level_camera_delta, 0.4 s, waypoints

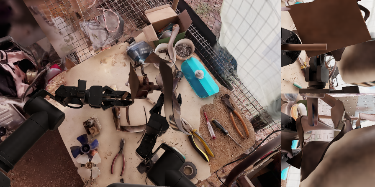R 126 763 310, 46 4 89, 89 -1 -46, 38. L -42 761 289, 98 18 -2, -3 9 -100, 12. Camera 920, -1 92 38, 100 1 0

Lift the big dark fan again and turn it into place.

R502486504504500500499 L501485505503499497488
